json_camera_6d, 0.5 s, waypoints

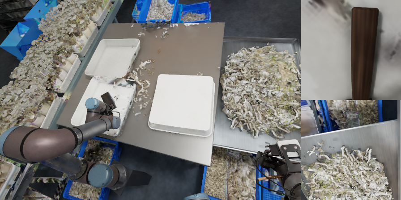R 418 189 501, 44 -5 90, -87 -28 41, 88. L -326 83 1245, 9 20 98, -85 53 -3, 17. Camera 1058, -24 -45 -86
{"right": {"position": [0.418, 0.189, 0.501], "rotation": [-0.235, 0.958, 0.166, -0.867, -0.283, 0.410], "gripper": 0.088}, "left": {"position": [-0.326, 0.083, 1.245], "rotation": [0.520, 0.827, -0.214, -0.850, 0.526, -0.031], "gripper": 0.017}}

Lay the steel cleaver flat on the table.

{"right": {"position": [0.418, 0.189, 0.501], "rotation": [-0.235, 0.958, 0.166, -0.867, -0.283, 0.410], "gripper": 0.088}, "left": {"position": [-0.342, 0.055, 1.190], "rotation": [0.521, 0.827, -0.213, -0.849, 0.527, -0.033], "gripper": 0.000}}
